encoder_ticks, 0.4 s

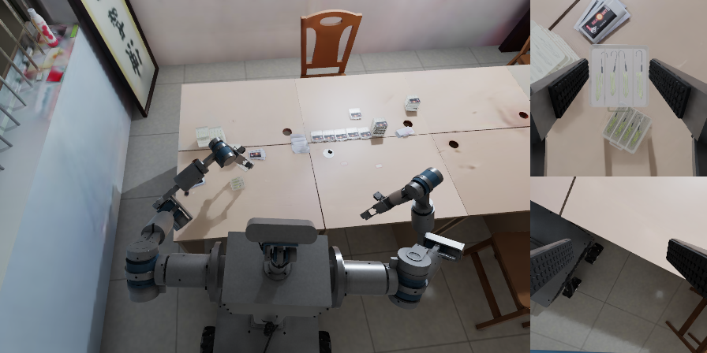R joints 142 -47 -94 -117 70 141 2, 341 -411 195, 22 4 -97, 57 -82 9, 93. L joints -131 -85 139 -85 -29 83 -11, 620 140 91, 34 -28 -90, -64 -77 0, 65. Camera -183 37 1388, 49 0 -87, 4 -100 2
3667,1510,984,721,2848,3651,2073,93,559,1078,3626,1081,1719,2991,1925,65

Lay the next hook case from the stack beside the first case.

3674,1505,980,723,2846,3654,2075,93,577,1095,3658,1088,1596,2950,2181,59
